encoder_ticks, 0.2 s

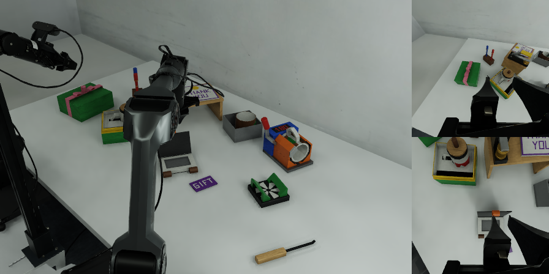R joints 37 121 -109 8 61 -23, 386 40 138, 21 33 -92, 86 -51 2, 28. L joints 14 43 -43 0 38 0, 250 359 262, 80 21 -57, 24 -97 -2, 49. Camera -274 -748 738, 60 59 -54, 70 -71 -1
2467,3423,805,2141,2740,1785,28,2209,2538,1564,2050,2475,2044,49

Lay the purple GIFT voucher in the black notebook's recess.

2432,3406,869,2140,2743,1706,48,2209,2538,1564,2050,2475,2044,50
